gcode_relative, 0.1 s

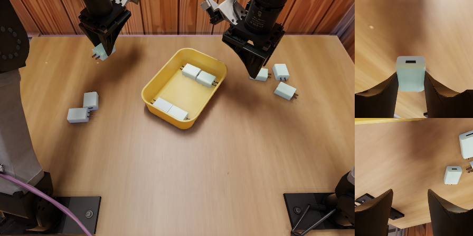R 298 -154 141, -1 6 -100, 79 -62 -4, 50. L 397 224 116, 12 -5 -99, -56 -83 -3, 34. Camera -59 40 504, 51 -1 -86, -2 -100 1

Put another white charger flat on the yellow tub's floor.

T1 G91 G1 X6.8 Y-25.3 Z-7.2 A-0.5 B-0.6 C-0.2 S50.1
T2 G91 G1 X-8.0 Y-24.4 Z-6.0 A0.6 B1.1 C-10.4 S21.5
